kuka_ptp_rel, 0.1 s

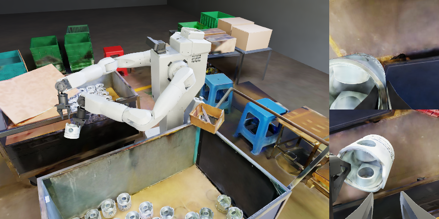R joints -85 -14 82 50 -19 -41 69, 797 50 575, 12 35 -93, 98 -17 6, 34. L joints 70 30 -71 -80 -31 33 84, 728 95 498, 30 6 -95, -93 23 -28, 10. Torso joints -592. Base. Camera 645 1368 1428, -32 -76 -56, -92 39 0

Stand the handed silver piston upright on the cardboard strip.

R: PTP_REL {A1 0.66, A2 0.61, A3 -0.19, A4 -0.50, A5 -0.25, A6 -0.01, A7 -0.55}
R: GRIP(35.8)
L: GRIP(0.0)
